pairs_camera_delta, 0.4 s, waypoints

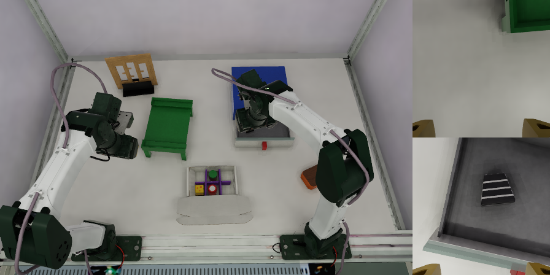R 143 -44 979, -3 22 98, 97 -23 8, 44. L -246 36 904, 6 26 97, 99 14 -9, 47. Camera 954, -1 -50 -87

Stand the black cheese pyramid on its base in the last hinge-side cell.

R: position x=+11 y=-21 z=+32 rotation rx=-1.8 ry=-4.0 rz=-4.0 grip=+1 | L: position x=+0 y=+0 z=+0 rotation rx=+0.1 ry=+0.1 rz=+0.0 grip=+1
